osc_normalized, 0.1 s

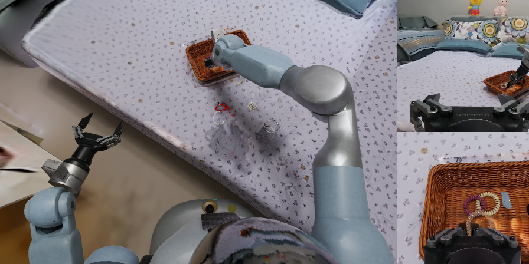R 744 -38 47, 43 14 -89, 30 -95 0, 8. L 419 318 264, 92 -29 -26, -29 -96 3, 104. Camera 123 46 926, 33 -2 -94, -5 -100 0

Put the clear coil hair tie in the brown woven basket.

[0.006, 0.000, -0.020, 0.000, 0.000, 0.000, 1.00, 0.000, 0.000, 0.000, 0.000, 0.000, 0.000, -1.00]
